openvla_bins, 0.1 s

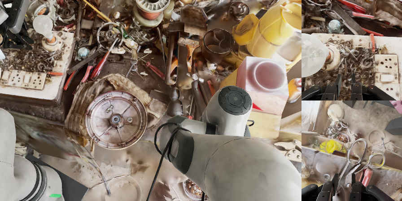R 166 120 965, -1 35 94, -100 2 -2, 28. L -409 -189 1060, 30 40 87, -10 92 -39, 22. Camera 1013, 0 -40 -92

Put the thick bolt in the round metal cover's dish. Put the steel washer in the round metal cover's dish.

133 129 130 128 129 130 80 128 128 128 128 128 128 63
